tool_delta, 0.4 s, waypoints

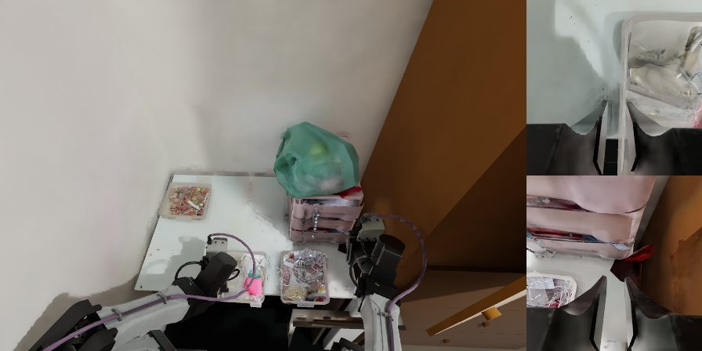R 264 744 393, -3 42 91, 100 0 3, 20. L -146 847 333, 1 71 70, 100 4 -4, 19. Camera 868, 0 74 67, 100 1 0

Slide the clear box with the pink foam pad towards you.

L515505498498505497501
